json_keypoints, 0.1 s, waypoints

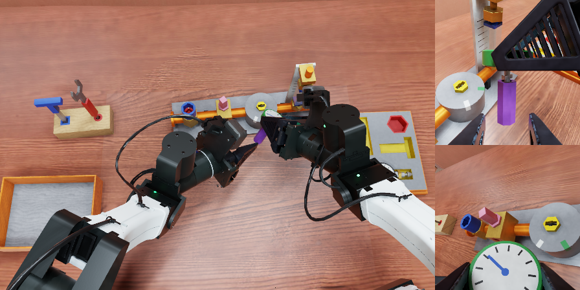R 358 -66 145, 64 58 -50, 27 -78 -57, 47. L 326 -8 133, 52 -79 -32, -82 -57 8, 32. Camera 37 41 896, 35 1 -94, -3 -100 -2
{"right": {"points": [280.6, -135.6, 204.8, 348.9, -39.7, 164.0, 366.8, -91.9, 126.2]}, "left": {"points": [263.3, 86.7, 171.9, 304.4, -22.9, 135.0, 346.7, 6.5, 131.1]}}

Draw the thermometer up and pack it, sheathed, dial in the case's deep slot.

{"right": {"points": [282.1, -165.6, 207.4, 356.5, -94.0, 145.4, 358.3, -109.9, 132.6]}, "left": {"points": [260.0, 92.7, 166.9, 301.2, -16.2, 127.6, 344.3, 14.2, 124.2]}}
